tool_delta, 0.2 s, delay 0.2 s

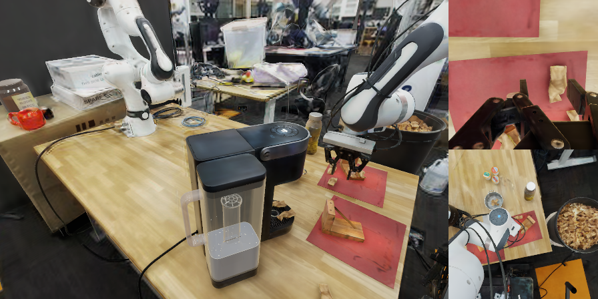R 405 480 643, 0 100 -4, -76 2 65, 49. Camera 542, -1 50 87, 100 2 0

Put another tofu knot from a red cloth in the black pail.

R489522502498497502499
